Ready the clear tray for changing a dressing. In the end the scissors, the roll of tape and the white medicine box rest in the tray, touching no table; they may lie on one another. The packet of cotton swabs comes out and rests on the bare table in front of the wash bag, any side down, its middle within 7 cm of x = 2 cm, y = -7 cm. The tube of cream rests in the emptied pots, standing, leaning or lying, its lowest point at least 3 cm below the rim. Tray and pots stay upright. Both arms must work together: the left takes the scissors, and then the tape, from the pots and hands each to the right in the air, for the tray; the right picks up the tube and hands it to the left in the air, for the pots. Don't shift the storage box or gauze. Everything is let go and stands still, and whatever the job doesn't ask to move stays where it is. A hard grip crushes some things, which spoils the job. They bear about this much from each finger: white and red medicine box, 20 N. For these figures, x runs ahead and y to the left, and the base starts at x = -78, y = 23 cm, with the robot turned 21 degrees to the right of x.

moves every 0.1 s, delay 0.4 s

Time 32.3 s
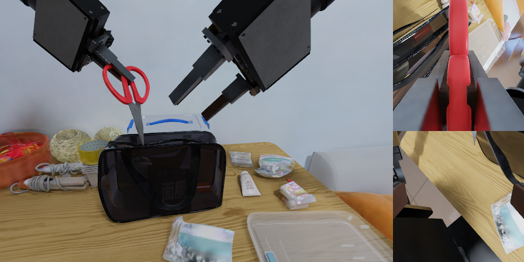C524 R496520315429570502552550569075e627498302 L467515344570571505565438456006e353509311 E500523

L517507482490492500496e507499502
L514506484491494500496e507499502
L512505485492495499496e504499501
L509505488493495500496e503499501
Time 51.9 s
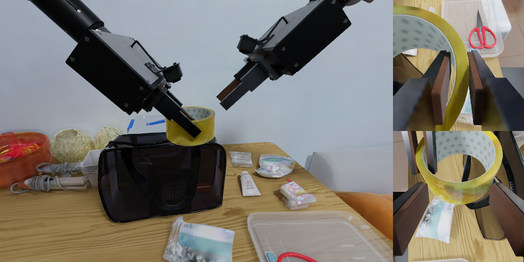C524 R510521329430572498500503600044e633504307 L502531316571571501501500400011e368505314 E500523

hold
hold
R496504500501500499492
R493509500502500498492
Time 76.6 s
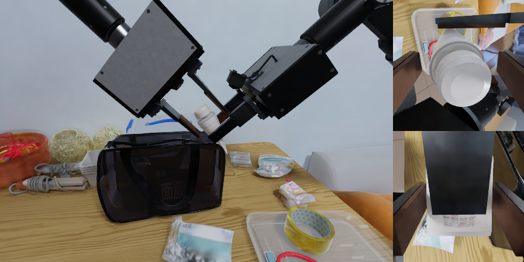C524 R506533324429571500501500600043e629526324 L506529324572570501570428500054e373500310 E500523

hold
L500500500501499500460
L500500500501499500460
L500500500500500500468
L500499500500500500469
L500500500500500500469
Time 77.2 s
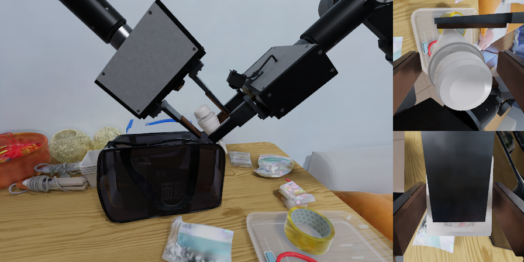C524 R506533324429571500501500600043e629526324 L506529324572570501570428500044e373500310 E500523

hold
hold
hold
hold
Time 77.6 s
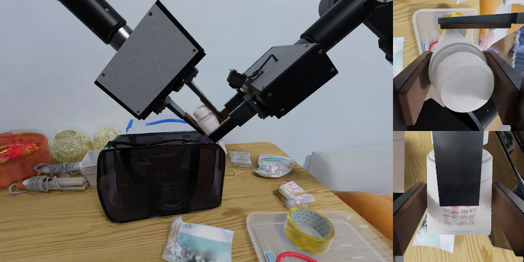C524 R506533324429571500501500600043e629526324 L506529324571570502570429500033e373500310 E500523

hold
R500500500500500500525
R500500500500500500525
R500501500500500500518
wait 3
R507493500 L492492499
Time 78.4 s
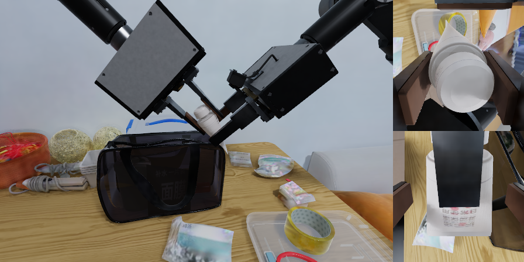C524 R506533324429571500501500600067e629526324 L506529324572570502570428500033e373500309 E500523

R513486500 L483483499
R520476502 L471474502500499502490
R526468504 L461468504499498505490
R523463507 L458466506499497507490
R519461509 L457468507499496509490
R518460510 L457469508499496510490
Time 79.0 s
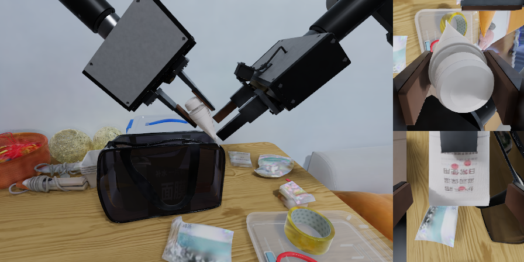C524 R510529324430571500501500600067e631524322 L501525324571571502571429500033e370499308 E500523

R518460510 L457469508499496511490e513489491
R518460510 L458469508498496511490e518490492
R518460510 L459469508498496510490
R509477505 L478483505499498505490
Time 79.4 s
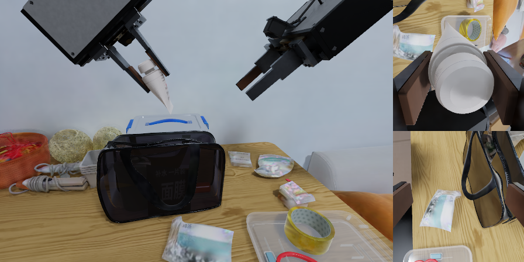C524 R520514327430571500501500600067e632518318 L482511327561579504579439505033e369494302 E500523

R501494501 L497496501
hold
hold
hold
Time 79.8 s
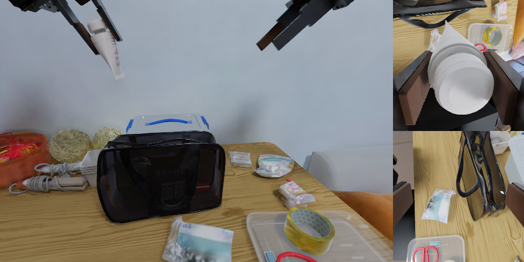C524 R527498331429571500501500600067e629510314 L464499331548588505587452510033e375490298 E500523

R500503501499501499500e500500500
R501512506497505497500e501501501
R503525512494510494500e503504502
R505537516491513491500e504506503
R508547520489517489500e505508504
R512555523488521488500e507510505
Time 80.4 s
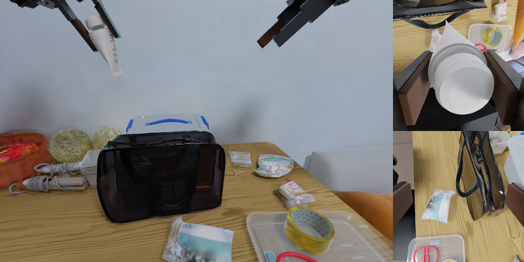C524 R527499332430572501503502600067e629510313 L464498331548588505587452510033e376489298 E500523

R516561523487523487500e508511505
R521566522487525485500e508511505
R525569520487526484500e508511505
R528569518488526485500e509512505
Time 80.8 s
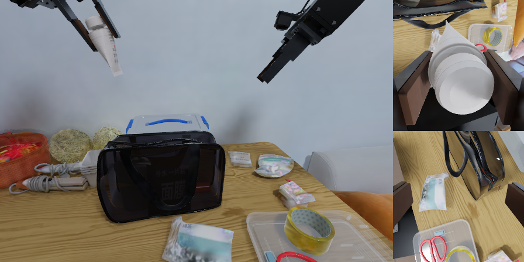C524 R530516340441581504527514595067e631512315 L464498331548588505587452510033e376489298 E500523

R532568515490527485500e509512505
R534564511491526485500e509511504
R534559507492524485500e507510503
R533553504494521486500e506509503
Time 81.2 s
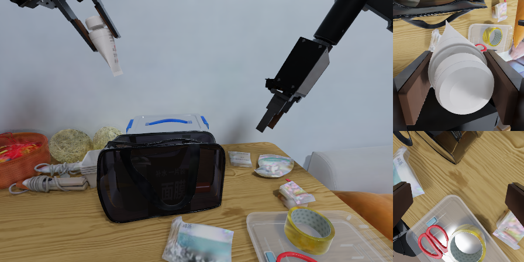C524 R540544349463593505564521574067e634517317 L464498331548588505587452510033e376489298 E500523

R530545502496518488500e507508502
R526536501497515491500e506506502
R520526500498511493500e505505501
R511514500499507496500e502503501
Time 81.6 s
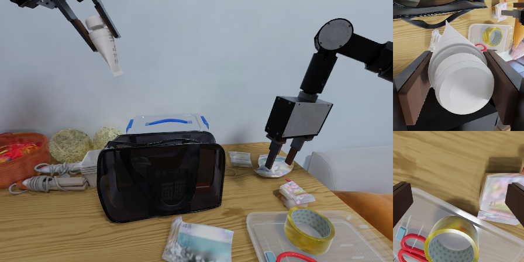C524 R554571353486599503590512541067e637521318 L464498331548588505587452510033e375489298 E500523

R504505500500503499500e501501500
hold
hold
hold
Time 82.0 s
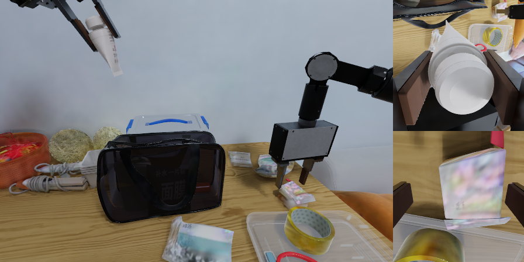C524 R564584353499600500597501522067e640523319 L464498331548588504587452510033e375489298 E500523

hold
L492511514500499502490e496505506
L471540547500496506490e485521523
L448577578499493511490e472540540
L431606588497493514490e464555546
L425616577496495516490e463562542
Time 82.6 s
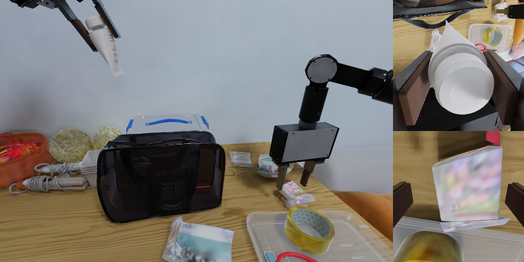C524 R564585353499600500598501521067e640524319 L463499332547588505587453511033e374491299 E500523

L433605555496497515490e470556532
L457570529497499510490e481537518
L483527509498500504490e493515507
L498505501
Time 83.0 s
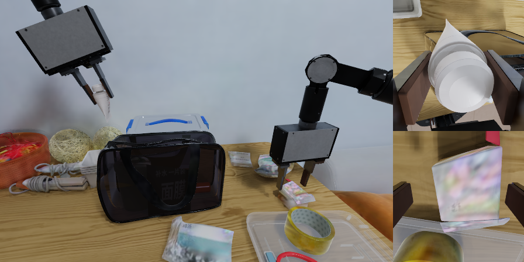C524 R564585353499600500598501521067e640524319 L440534364530595507593469519033e365506313 E500523

L501500500
hold
hold
R500503500500500500491 L500506501500499499490
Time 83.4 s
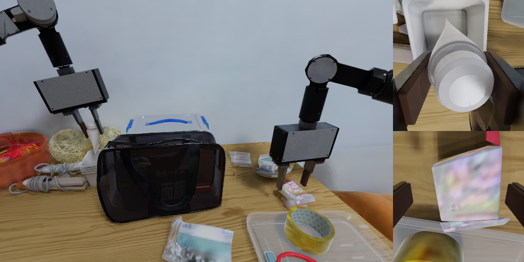C524 R564585353499600500598501521067e640524319 L425558376518598504596481521033e357520321 E500523

R501505499500500500491 L500512501
R501506499 L500514501
R501505500 L500509501
R501504500 L500510500
R501504499 L500512500
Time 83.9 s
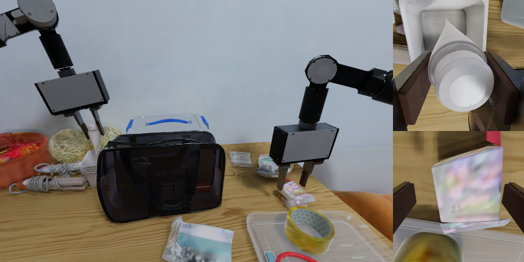C524 R564586353499600500598501521061e640524319 L426560376519598504596481522033e356521321 E500523

R501503499 L499512500
R500503500 L499511500
R500503500 L500510500
R501503500 L500509500
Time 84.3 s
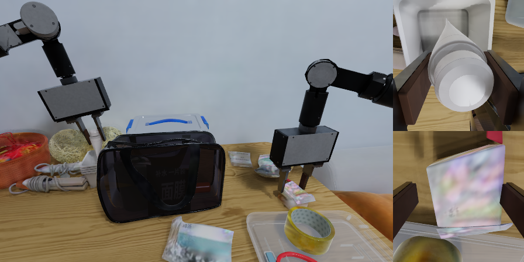C524 R565588353499600500598501521060e641525319 L426564376519598504596480522033e355524322 E500523

R501502500 L500507500
R500502500 L500506500
R500502500 L500506500
R500502499 L499506500
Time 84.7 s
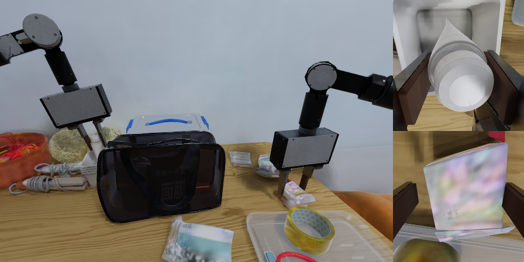C524 R565589352499600500598501521059e641525319 L426569376519598504596480522033e353526322 E500523

R500502499 L499506500
R501502500 L500506500
L500505500
R500501500 L500504500
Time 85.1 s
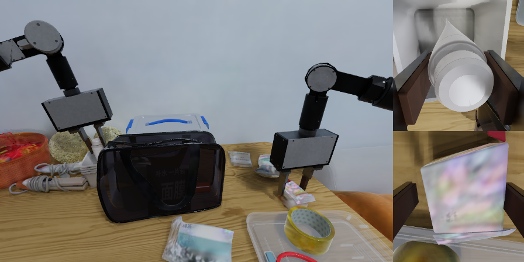C524 R565590352499600500598501521059e642526319 L426571376519598504596480522033e352527323 E500523

R500502500 L500504500
L500503500
L500503500
R500501500 L500503500
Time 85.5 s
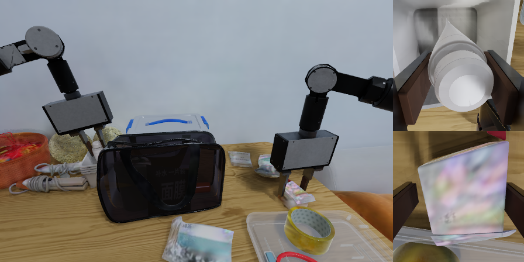C524 R565590352499600500598501521059e642526319 L426574376519598504596480522033e351529323 E500523

L499503500
R500501500 L499503500
R500501500 L500502500
R500501500 L500502500
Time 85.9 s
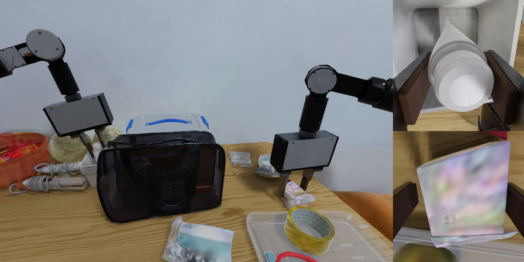C524 R565591352499600500598501521059e642526319 L426575376519598504596480522033e351529323 E500523

R500501500499500499500 L500503500
R501501500 L500503500
R500501499 L500503501
R500501499 L500503501
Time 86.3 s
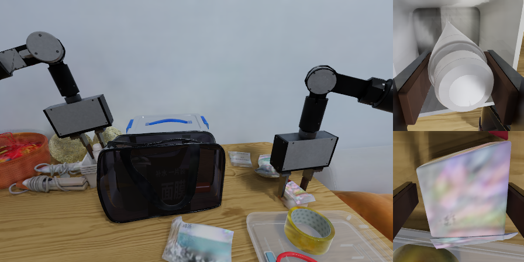C524 R565591352499600500598501521059e642526320 L426576376519598504596480522032e350530323 E500523

R500501500 L500502500
hold
hold
hold
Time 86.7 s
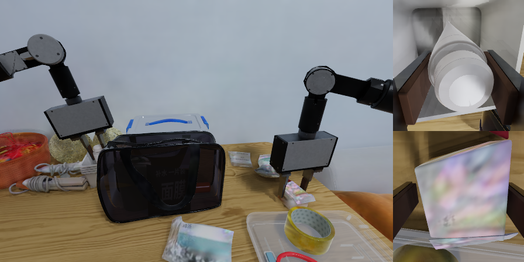C524 R565591352500600500598500521059e642526320 L426577376519598504596480522032e350530323 E500523

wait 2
R500501500500500500495 L500501500500499500516
R500501500500500500495 L500501500500499500516
R500500500500500500495 L500500500500500500510
R500500500500500500495
R500500500500500500495
R500500500500500500495
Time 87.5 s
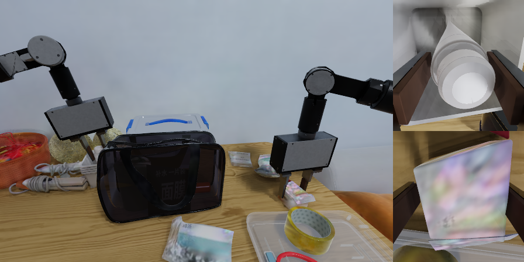C524 R566591352500600499598500521056e641526320 L426577376519598504595480523043e350530323 E500523

R500500500500500500495
R500500500500500500495
R500500500500500500495
R500500500500500500495
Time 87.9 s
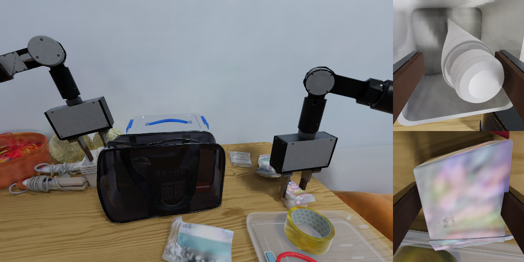C524 R566592352500600499598500521050e641526320 L426577376519598504595480523049e350530323 E500523

R500500500500500500495
R500500500500500500495
R500500500500500500495
R500500500500500500495
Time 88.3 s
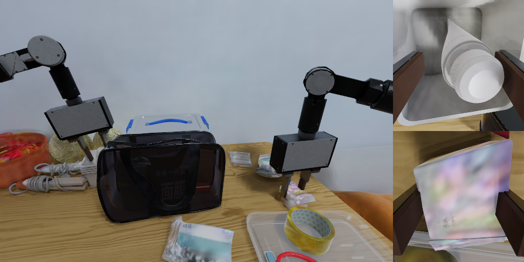C524 R566592352500600499598500521044e641526320 L426577376519598504595480523049e350530323 E500523

R500500500500500500495
R500500500500500500495
R500493500500500500507 L500491500
R500486500 L500482500
